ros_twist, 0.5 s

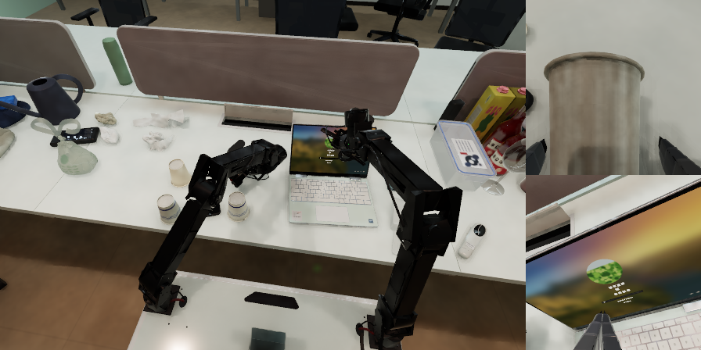R 512 -171 192, 73 12 -67, -18 -91 -37, 0. L 488 180 29, 38 67 -64, 87 -49 0, 87. Camera -195 -12 810, 65 9 -76, 14 -99 0

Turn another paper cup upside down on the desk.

right_twist: {linear: {x: 0.000, y: 0.000, z: 0.000}, angular: {x: 0.00, y: 0.00, z: 0.00}}
right_gripper: {position: 0.000}
left_twist: {linear: {x: -0.003, y: -0.003, z: -0.002}, angular: {x: 0.01, y: 0.00, z: -0.02}}
left_gripper: {position: 0.088}
